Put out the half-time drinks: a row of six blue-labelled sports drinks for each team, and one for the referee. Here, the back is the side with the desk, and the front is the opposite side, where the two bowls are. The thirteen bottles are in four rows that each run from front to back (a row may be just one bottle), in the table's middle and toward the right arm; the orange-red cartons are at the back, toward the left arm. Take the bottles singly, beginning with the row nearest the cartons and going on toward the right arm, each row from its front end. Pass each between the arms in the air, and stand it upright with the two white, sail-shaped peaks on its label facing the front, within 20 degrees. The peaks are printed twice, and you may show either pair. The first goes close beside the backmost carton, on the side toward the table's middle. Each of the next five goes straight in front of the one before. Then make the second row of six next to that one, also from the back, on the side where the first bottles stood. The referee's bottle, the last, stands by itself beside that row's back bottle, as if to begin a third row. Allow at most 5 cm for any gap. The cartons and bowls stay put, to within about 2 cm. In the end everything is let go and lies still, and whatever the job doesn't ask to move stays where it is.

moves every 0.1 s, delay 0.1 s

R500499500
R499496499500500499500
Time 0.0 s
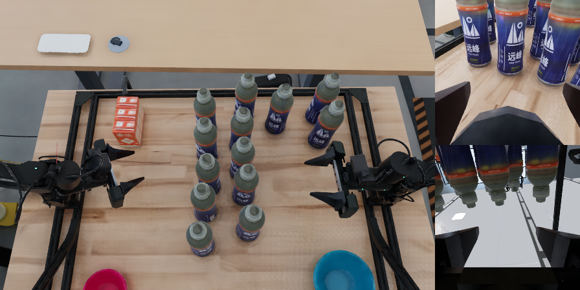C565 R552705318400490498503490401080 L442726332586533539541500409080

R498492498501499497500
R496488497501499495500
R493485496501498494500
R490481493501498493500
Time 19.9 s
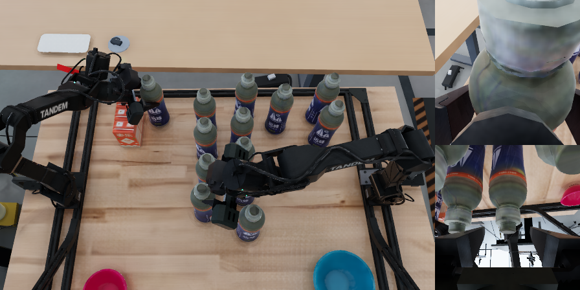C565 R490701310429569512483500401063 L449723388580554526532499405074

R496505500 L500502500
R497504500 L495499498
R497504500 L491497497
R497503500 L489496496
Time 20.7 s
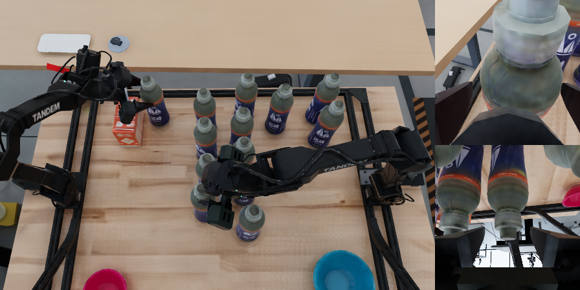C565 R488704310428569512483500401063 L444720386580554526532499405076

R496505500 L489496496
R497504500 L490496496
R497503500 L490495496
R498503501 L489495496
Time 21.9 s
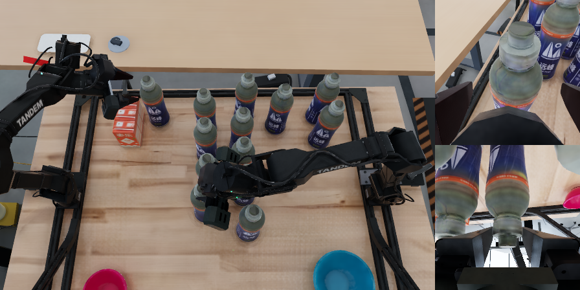C565 R486706311429569512483500401039 L437709384580553526532499405076

R500500500500500500463 L499494499
L499493500
L500492500
R500496500 L500492500
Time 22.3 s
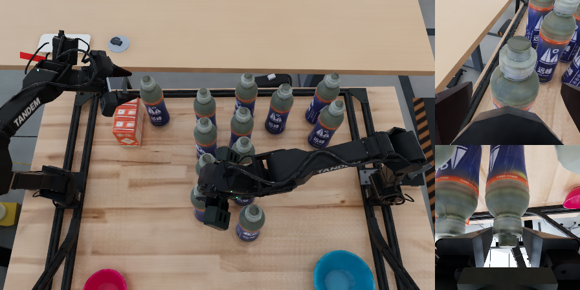C565 R486706311429569512483500401039 L437705384580553526532499405076

R500490500 L500489500
R500487500 L500487499
R500484500 L500488499
R499481500 L500488500
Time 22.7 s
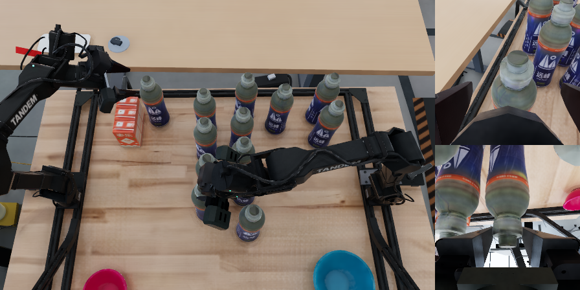C565 R486704311430570512483500401039 L437699384580553526532499405076

R500481500 L499488500
R500487500 L499494500
R500493500
R499496500 L500502500
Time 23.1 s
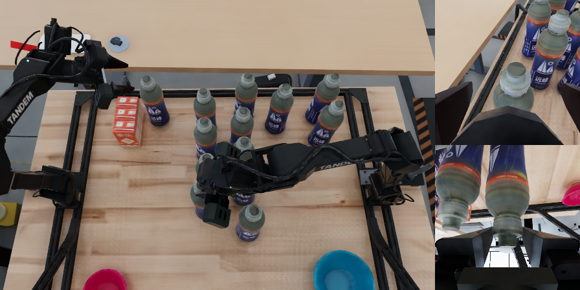C565 R486700311430570512483500401039 L437696384580553526532499405076

R499496500 L500502500
R499496500
R500495500
R500497500
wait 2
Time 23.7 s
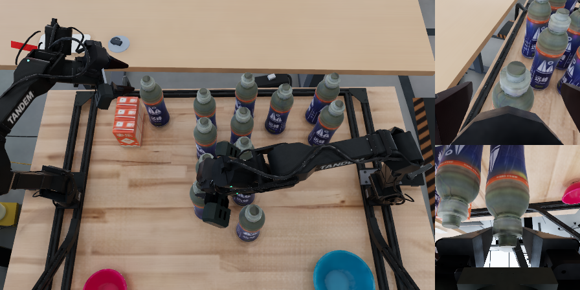C565 R486699311429570512483500401039 L437696384580554526532499405076

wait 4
R496497498500496501490
R487489492500489501490
R480485487501484501490
R483487489501486501490
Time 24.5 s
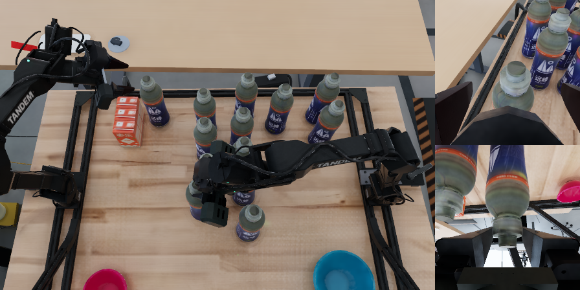C565 R483697309428569505492500400039 L437696384580554526532499405076

R492494494500493500490
hold
R500502500
hold
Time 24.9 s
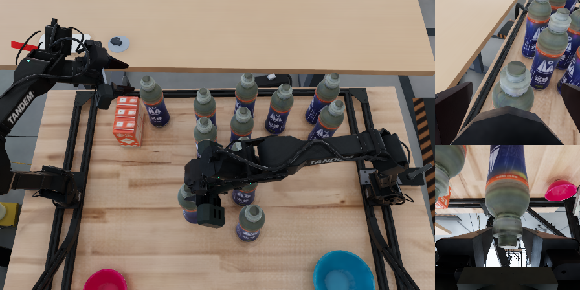C565 R479695307428569499502500400039 L437696384580554526532499405076

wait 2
L508501488500503501500
L524500461500511500500
L532502439500517500500
L524502446500514499500
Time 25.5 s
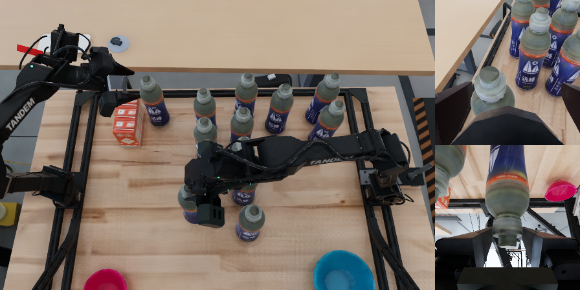C565 R479695307428569499502500400039 L443696374582554518522499403076

L510501474500507500500
L502501494
hold
hold
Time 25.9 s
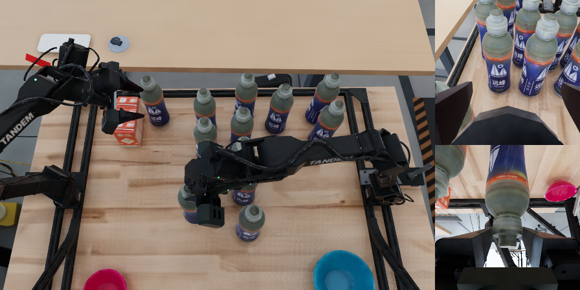C565 R479695307428569499502500400039 L447697364584554510513499401076

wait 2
L502500499
L508502492500503500500
L517503483500507500500
L523505474500510501500
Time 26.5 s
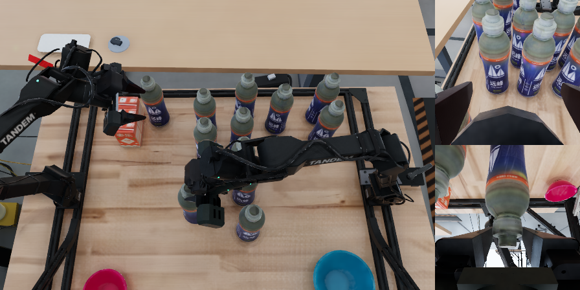C565 R479695307428569499502500400039 L450698361584554507508499400076

L527506466500512501500
L529508458500514501500
L530508451500516500500
L528508446500516500500
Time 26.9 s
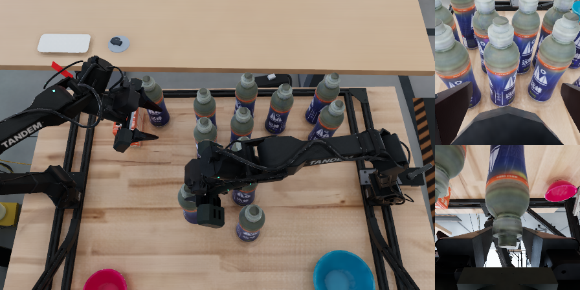C565 R479695307428569499502500400039 L459700347583555493492500400076

L523507443499516500500
L518507443499515500500
L514506445499515499500
L510505449500513499500
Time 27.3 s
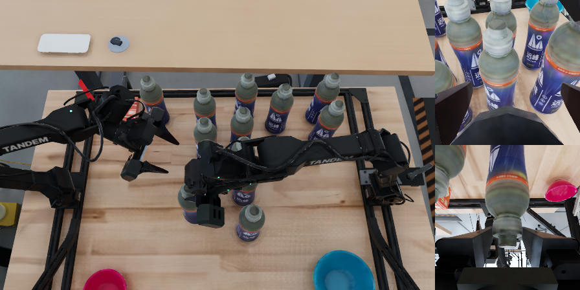C565 R479695307428569499502500400039 L468704322579555473468499405076

L505503457500511499500
L502503467499508500500
L501502481500504500500
L500500492
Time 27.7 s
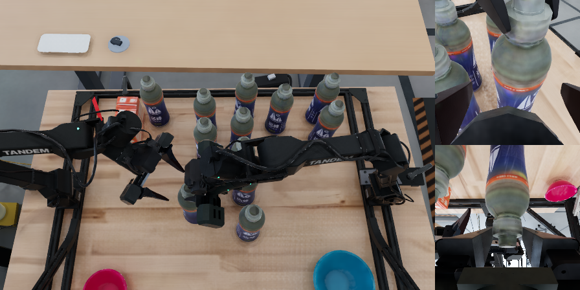C565 R479695307428569499502500400039 L469705308575555463456499410076

hold
hold
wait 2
L503503498
L507505495
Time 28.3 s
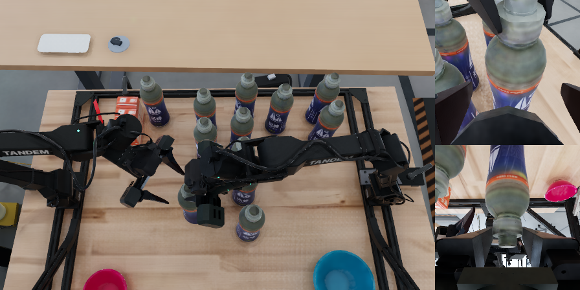C565 R479695307428569499502500400039 L469705308575555464457500410076

L509506495
L509506496
L509506496
L509506496499500500500
